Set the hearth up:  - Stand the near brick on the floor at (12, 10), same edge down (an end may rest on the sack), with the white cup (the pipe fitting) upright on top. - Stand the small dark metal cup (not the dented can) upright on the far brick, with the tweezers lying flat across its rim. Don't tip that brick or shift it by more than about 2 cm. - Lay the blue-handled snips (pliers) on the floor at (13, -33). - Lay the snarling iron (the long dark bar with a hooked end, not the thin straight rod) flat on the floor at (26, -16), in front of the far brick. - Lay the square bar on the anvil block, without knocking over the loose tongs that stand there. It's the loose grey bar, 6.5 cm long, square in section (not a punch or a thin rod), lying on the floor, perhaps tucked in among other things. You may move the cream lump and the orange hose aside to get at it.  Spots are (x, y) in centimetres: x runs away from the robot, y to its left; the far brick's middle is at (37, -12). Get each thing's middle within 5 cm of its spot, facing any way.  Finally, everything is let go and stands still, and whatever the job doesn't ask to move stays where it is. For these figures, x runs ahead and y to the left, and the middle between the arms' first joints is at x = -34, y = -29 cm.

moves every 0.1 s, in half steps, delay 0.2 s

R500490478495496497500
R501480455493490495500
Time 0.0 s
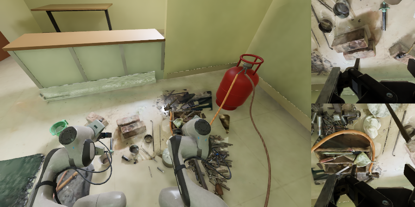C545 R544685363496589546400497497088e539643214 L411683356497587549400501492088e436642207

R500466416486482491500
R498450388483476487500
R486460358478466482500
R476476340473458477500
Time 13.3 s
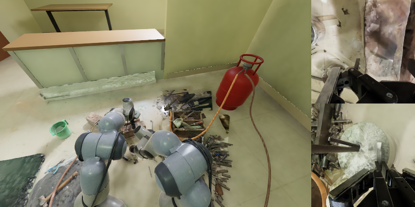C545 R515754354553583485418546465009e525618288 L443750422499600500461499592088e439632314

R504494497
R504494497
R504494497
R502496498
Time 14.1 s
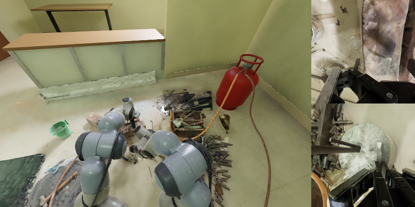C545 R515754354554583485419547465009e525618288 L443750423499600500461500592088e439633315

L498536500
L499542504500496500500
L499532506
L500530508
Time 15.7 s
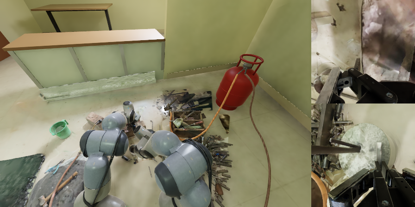C545 R515754354554583485419547465009e525618288 L443762422500600498460502591088e439637320

L499500504
L499500504
hold
hold
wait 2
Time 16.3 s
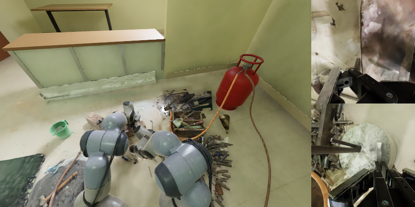C545 R515753354554583485419547465009e525618287 L443762423500600499459501591088e439637321

L499504494
L499504494
L499502494
L499500494
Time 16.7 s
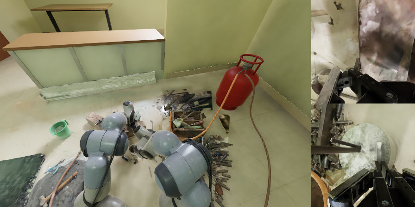C545 R515753354554583485419547465009e525618287 L443762424500600500460500591088e439637321

L499500494
L499500494
L499498496
L501498496
L502496498
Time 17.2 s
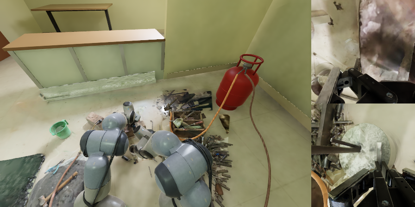C545 R515753354554583485419547465009e525618287 L443763423500600500459500591088e439637321

L502496498
L502496498
R500500502500500502514 L500496498500498500460
R500500502500500502508 L502496498500498500460
R500500502500500502508 L502496498500498500460
L501492496500498502460
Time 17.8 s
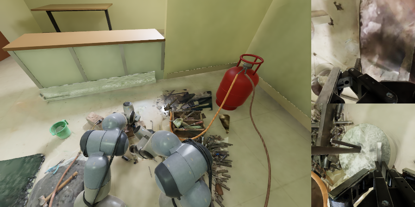C545 R515753354554583485419547465020e525618287 L443763423500600500459500591083e439637321

L501492496500498502460
L501492496500498502460
L501492496
L501492496
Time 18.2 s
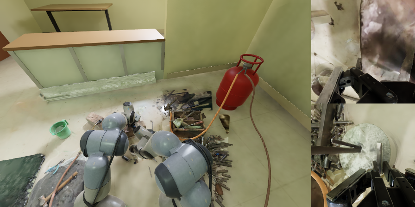C545 R516753354554583485419547466017e525618287 L443763423500600500459500591084e439637320

L501492496
L501492496
L501492496
L502474502
L502456510504498499490
L503436516
L505416524508498498490
L508378521508498498490
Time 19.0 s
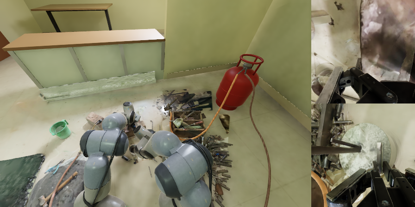C545 R515753354554583485419547465017e525618287 L443763423500600500459500591084e439637320

L512340518510498498490
L511306506512498498490
L505280493512498498490
R485480505 L492270479512498500490
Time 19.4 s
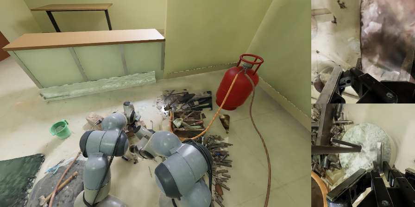C545 R515753354554583485419547465017e525618287 L445758422501600499458501591084e439634317

R471460510 L481272465512496500490
R457462541504504507500 L453288458513488502490
R448466567507508513500 L430304457511480502490
R448488588508510519504 L396330459511470502490
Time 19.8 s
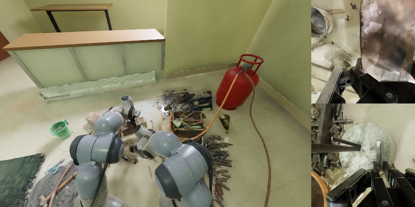C545 R512750357551585487417545467017e525618286 L445736415502600501455500589084e436626305

R453512601507514523500 L373350466510462500490
R457534611505516527506 L356364472513458502490
R460550616503516528500 L348372475513456502490
R458558618502516528505 L349370477513456502490
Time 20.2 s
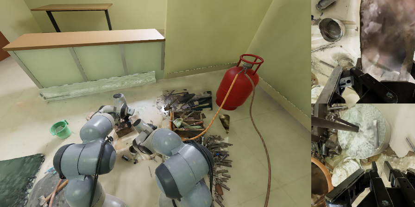C545 R507748371540591492411537474022e526618290 L428727407502600500439501579084e431621294

R454560619502516528500 L355366478513454502490
R452560620502516528505 L359362479513454502490
R452558620502516528500 L359358479513456504490
R452556618503516528500 L359358479513456504490
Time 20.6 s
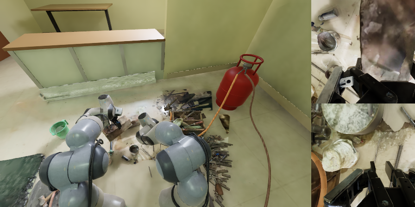C545 R503752385528596494406526481026e526621300 L410723401503600500423502564084e427619288

R452556620503516528500 L357358477513456504490
R454558617503514528500 L359372479513454504490
R454558617503514528500 L361384479513454506490
R458560606503514526500 L377422486513458506490
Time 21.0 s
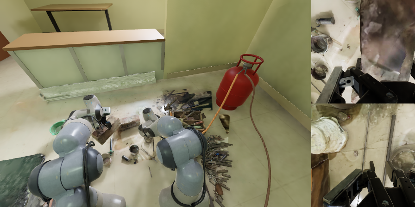C545 R497757401514599498402514488028e527626311 L391718394503600501411503545084e423618284

R462560595501512524500 L390456491511464506490
R470564565499508516500 L413494501511470506490
R478568541496506511500 L429520512511474506490
R482558520495504505500 L444538525511480506490
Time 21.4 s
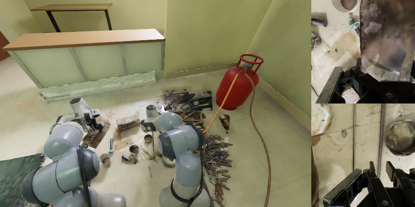C545 R494761415502600502400503493028e528631320 L376722386503600500403503526084e421618283

R484544509495504503500 L452546534513482504490
R485532507495502503500 L461546542515488503490
R487526509494502501500 L468544545515492503490
R487524507 L471528547515496503490
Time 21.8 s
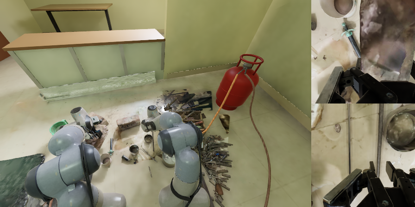C545 R493766416501600502400501494028e529634324 L372741382502600499401502516084e420620289

R487526507494502501500 L473512548515500501490
R487526505494502501500 L474490554516502501490
R489528504494502501500 L473472558518504500490
R489528504494502501500 L474462554516504501490
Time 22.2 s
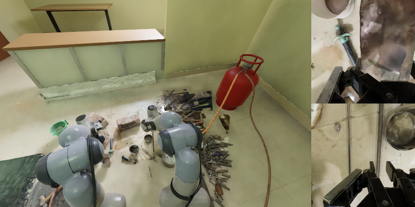C545 R493765417501600502400501494028e529634324 L372758380501600498401502513084e420623298

R489528504494502501500 L477460547515506501490
R489528504494502501500 L477466537511506502490
R489528504494502501500 L477478529509504502490
R489526504494502501500 L480490520506504501490
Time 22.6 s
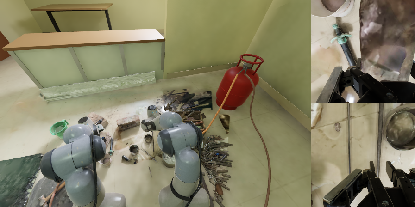C545 R493765417501600502400501494028e529634325 L373761381501600498401501513084e420624300

R488518502 L482504514504504501490
R492510502 L482504514504504501490
R494500499 L482504514504504501490
R495496497 L482504514504504501490
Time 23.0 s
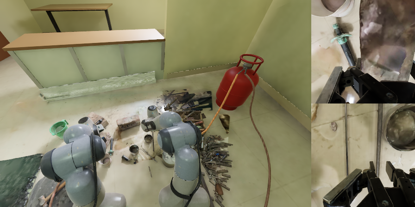C545 R492769418500600501400500494028e528636327 L373761381501600498401501513084e420624300

R497496495 L482504514504504501490
R496496493 L482504514
R496496493 L482504514
R496496493 L482504514
R496496493 L482504514
R498496492 L482504514
R499496494 L482504514
R499496496 L482504514
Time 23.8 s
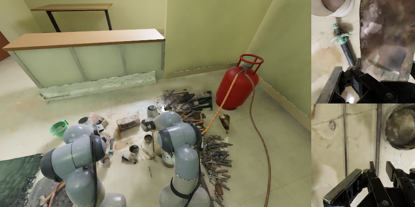C545 R491769418500600500400500494028e528636327 L373761381501600498401501513084e420624300

R499496496 L482504514
R499496496 L482504514
R499496496 L482504514
R499496496 L482504514
R499496496 L482504514
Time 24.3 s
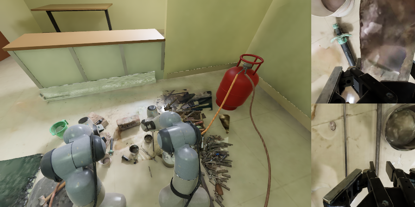C545 R492769418500600500400500494028e528636327 L373761381501600498401501513084e420624300

L482504514
L482504514
L482504514
L482504514
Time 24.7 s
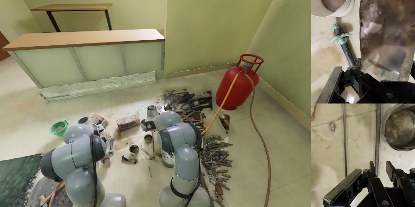C545 R491769417500600500400500495028e528637327 L373761381501600498401501513084e420624300

R500516498 L482502514
R500530498 L482500514
R500540498 L482498514
R500546500 L482498514
R503546504 L482498514
R504542509 L482498514
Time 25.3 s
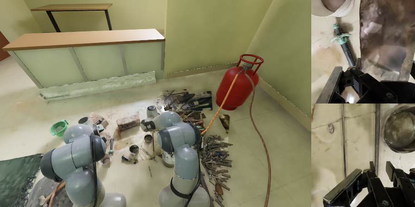C545 R491771416500600498400500495028e528637328 L373761381501600498401501513084e420624300

R504538511 L482498514
R503534514506498499500 L482498514
R503532514506498499500 L482498514
R503530514506498499500 L482498514
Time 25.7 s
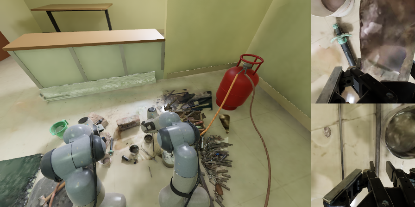C545 R491776415499600497400499496028e528639330 L373761381501600498401501513084e420624300

R505526515506498499500 L482498514
R505520515506498499500 L482498514
R505516515506498499500 L482498514
R505514515505498497500 L482498514
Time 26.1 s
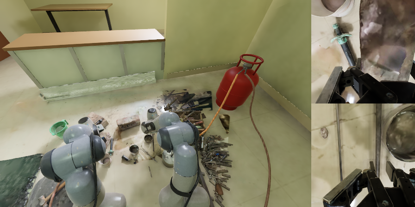C545 R491778415499600497400499496028e528640331 L373761381501600498401501513084e420624300

R505514515505498497500 L482498514
R505514515505498497500 L482498514
R505514515505498497500 L482498514
R505514515506498499500 L482498514
R505512513506498499500 L482498514
R505510513506498499500 L482498514
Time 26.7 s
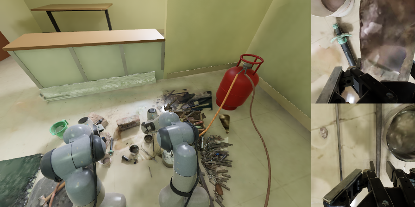C545 R491778416499600497400499496028e528640331 L373761381501600498401501513084e420624300

R504510511505496497500 L482498514
R504510511505496497500 L482498514
R504510509505496497500 L482498514
R506510509 L482498514
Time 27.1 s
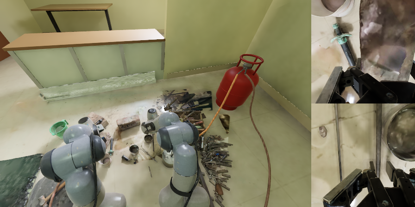C545 R490778416499600498400499496028e527641332 L373761381501600498401501513084e420624300

R506508509 L482498514
R506508509 L482498514
R506508509 L482498514
R506508509 L482498514
R506508509 L482498514
R505508507 L482498514
R503508504 L482498514
R502504502 L482498514
R502504500 L482498514
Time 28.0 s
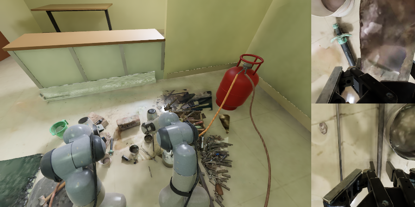C545 R491779417500600500400500495028e527641332 L373761381501600498401501513084e420624300

R502504500 L482498514
R502504500 L482498514
R502504500 L482498514
R502504500 L482498514
R502504500 L482498514
R502504498 L482498514
R502504498 L482498514
R502504498 L482498514
R502504498498502500471 L482498514
R502504498498502500471 L482498514
R502504498498500500474 L482498514
